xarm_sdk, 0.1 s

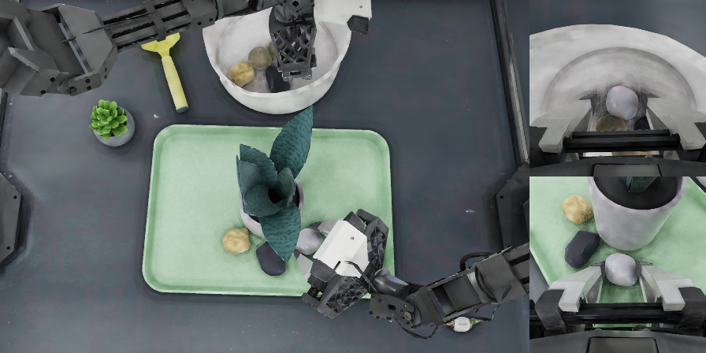R -27 -71 21, 49 59 -65, 82 -57 10, 39. L 289 -68 17, 1 -24 -97, -100 1 -1, 54. Camera -152 1 791, 28 -1 -96, -1 -100 1
right.set_servo_cartesian([-27.1, -70.9, 20.7, 171.3, -49.2, 61.6])
right.set_gripper_position(535)
left.set_servo_cartesian([289.4, -68.0, 16.7, -179.3, -13.7, -90.5])
left.set_gripper_position(742)

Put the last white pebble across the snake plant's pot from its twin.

right.set_servo_cartesian([-27.1, -71.2, 21.5, 171.3, -49.2, 61.6])
right.set_gripper_position(704)
left.set_servo_cartesian([286.1, -67.2, 10.6, -179.9, -13.3, -90.4])
left.set_gripper_position(273)
